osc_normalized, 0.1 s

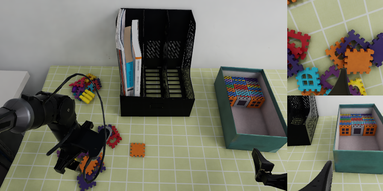R 169 -293 151, 93 2 -36, 1 -100 -5, 100. L 190 194 65, -7 -8 -99, -94 34 4, 56. Camera -55 34 629, 65 -1 -76, 1 -100 1

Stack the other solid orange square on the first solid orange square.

[0.000, 0.000, 0.000, 0.000, 0.000, 0.000, -1.00, -0.002, -0.003, -0.014, 0.000, -0.005, -0.001, -0.13]
